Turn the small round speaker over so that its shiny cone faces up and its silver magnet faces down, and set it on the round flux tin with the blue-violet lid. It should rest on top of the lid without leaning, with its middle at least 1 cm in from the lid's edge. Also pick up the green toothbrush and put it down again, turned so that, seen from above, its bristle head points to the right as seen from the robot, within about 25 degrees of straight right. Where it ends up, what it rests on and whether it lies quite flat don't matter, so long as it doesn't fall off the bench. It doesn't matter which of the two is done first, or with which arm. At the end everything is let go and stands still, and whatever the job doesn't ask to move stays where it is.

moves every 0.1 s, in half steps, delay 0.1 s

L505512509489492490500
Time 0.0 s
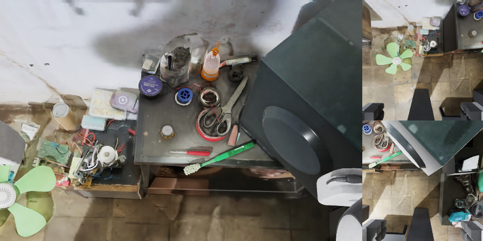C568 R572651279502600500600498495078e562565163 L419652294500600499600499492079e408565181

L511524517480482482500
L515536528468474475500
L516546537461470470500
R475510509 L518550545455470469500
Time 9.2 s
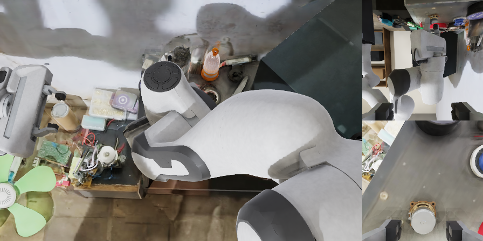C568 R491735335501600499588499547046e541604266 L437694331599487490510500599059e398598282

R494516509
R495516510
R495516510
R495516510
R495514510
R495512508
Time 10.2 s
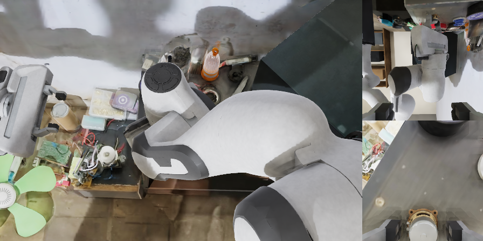C568 R491737337500600499587500549046e540607267 L438694331599488490510500599059e398598282

R501494497
R501496497
R500496496
R500496496
R500496496
R501496497
R501496497
R502496496
R502496496
R502496496
R502496496
R502496496
R502498496
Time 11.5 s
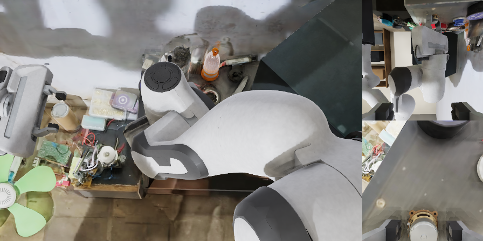C568 R490737337500600500587500549046e540607267 L438694331599488490510500599059e398598282

R502498496
R502500496
hold
hold
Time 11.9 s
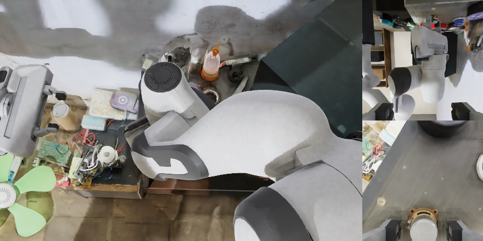C568 R491737336500600499587500549046e540606267 L438694331599488490510500599059e398598282

hold
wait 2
R498500501500500500493
R498500501500500500493
R498500501500500500486
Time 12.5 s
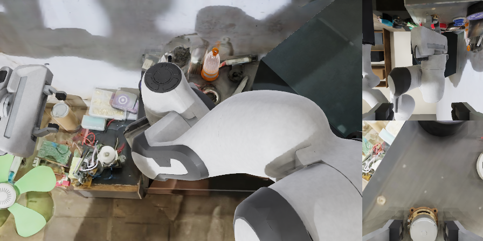C568 R491737336500600499587500549038e540606267 L438694331599488490510500599059e398598282

R501500502500500500486
R501500502500500500486
R501500502500500500486
R498500501500500500493
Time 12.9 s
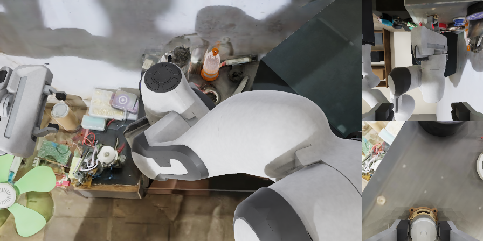C568 R491737336500600499587500549027e540606267 L438694331599488490510500599059e398598282

R498500501500500500493
R498472501500500500493
R498446501
R497418499499504506490
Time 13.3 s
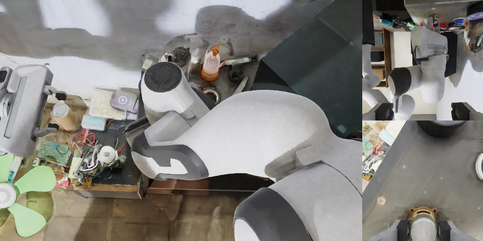C568 R491736337500600500587500549027e540605267 L438694331599488490510500599059e398598282

R499400494496506509490
R500412488495506510490
R499418484492512521490
R497424483488518531490
